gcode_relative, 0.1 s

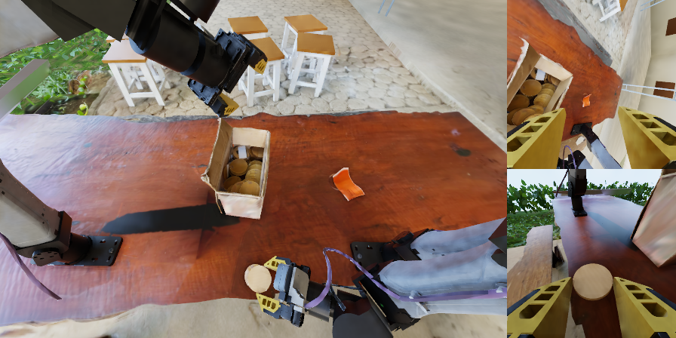R -60 -73 45, 29 90 -33, 95 -30 1, 50. L 239 -21 315, 54 -49 -68, 35 -60 71, 66. Camera -84 -42 515, 56 0 -83, 2 -100 1

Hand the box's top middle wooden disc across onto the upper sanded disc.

T1 G91 G1 X-0.1 Y-0.1 Z-2.2 A0.0 B0.0 C0.0 S44.0
T2 G91 G1 X0.0 Y0.0 Z0.0 A0.0 B0.0 C0.0 S66.3
